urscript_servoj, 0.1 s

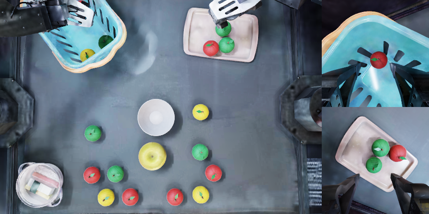R joints -43 6 17 1 66 18, 246 -198 96, 0 1 -100, -48 88 1, 61. L joints 35 0 36 45 42 -66, 292 225 88, 57 1 -82, -28 -94 -21, 54. Camera -34 -9 719, 7 0 -100, -1 -100 0
servoj([-0.7543, 0.0967, 0.3035, 0.0139, 1.1463, 0.3175]) # right
rq_move(3) # right
servoj([0.6195, -0.0087, 0.6366, 0.7815, 0.7308, -1.1537]) # left
rq_move(34) # left

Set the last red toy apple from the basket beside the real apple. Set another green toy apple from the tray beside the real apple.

servoj([-0.7549, 0.1515, 0.3746, 0.0167, 1.0196, 0.2723]) # right
rq_move(0) # right
servoj([0.6176, 0.0783, 0.6941, 0.9526, 0.6358, -1.3830]) # left
rq_move(36) # left
